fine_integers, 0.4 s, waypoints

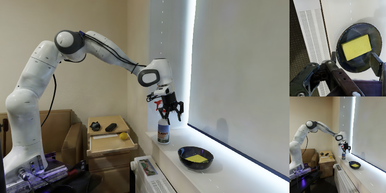R 442 -577 238, 20 -20 -96, 54 -79 28, 58. Camera -380 -805 479, 89 44 -13, 45 -89 1
44177,-57735,23796,27504,8641,2006,5848

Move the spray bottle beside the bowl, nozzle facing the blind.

51040,-53619,33512,28980,4952,1849,8780
